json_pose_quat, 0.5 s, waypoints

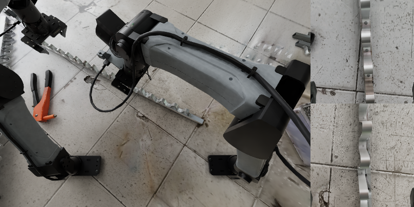R 306 81 130, 14 27 -95, 87 -48 -1, 97. L 478 412 129, 15 26 -95, 86 -50 0, 97. Camera 79 -11 547, 30 1 -95, 0 -100 -1
{"right": {"position": [0.306, 0.081, 0.130], "rotation": [0.081, -0.852, -0.501, -0.130], "gripper": 0.097}, "left": {"position": [0.478, 0.412, 0.129], "rotation": [0.077, -0.857, -0.492, -0.133], "gripper": 0.097}}

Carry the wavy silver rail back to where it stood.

{"done": true}
